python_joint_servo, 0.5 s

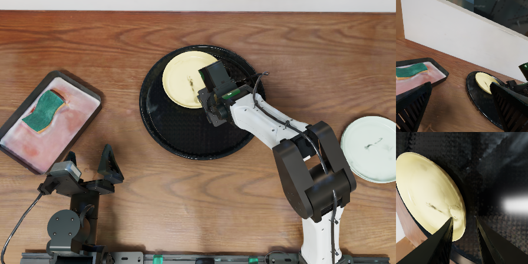R joints 30 122 80 -22 0 90, 428 -8 31, 39 22 -89, -78 -44 -45, 35. L joints -2 0 1 -6 -4 -20, 240 259 186, 99 6 -9, 8 -94 33, 92. Camera 49 17 885, 33 1 -94, 1 -100 0
right.servo_j([0.522, 2.121, 1.403, -0.381, -0.004, 1.570])
right.gripper.move(0.035)
left.servo_j([-0.029, 0.000, 0.024, -0.112, -0.063, -0.343])
left.gripper.move(0.092)

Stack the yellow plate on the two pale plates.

right.servo_j([0.522, 2.121, 1.403, -0.378, 0.001, 1.570])
right.gripper.move(0.000)
